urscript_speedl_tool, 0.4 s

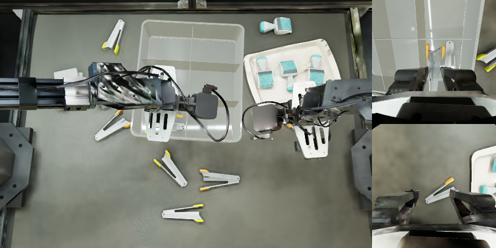R 235 768 188, 0 100 0, -7 0 100, 52. L -62 777 246, 4 98 19, -7 19 -98, 20. Camera 850, -1 97 26, 100 1 0

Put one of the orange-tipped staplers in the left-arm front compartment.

speedl(in_tool([0.000, 0.000, 0.000, 0.00, 0.00, 0.00]), a=5) # right
rq_move(52) # right
speedl(in_tool([-0.001, 0.004, 0.053, 0.00, -0.01, 0.00]), a=5) # left
rq_move(255) # left
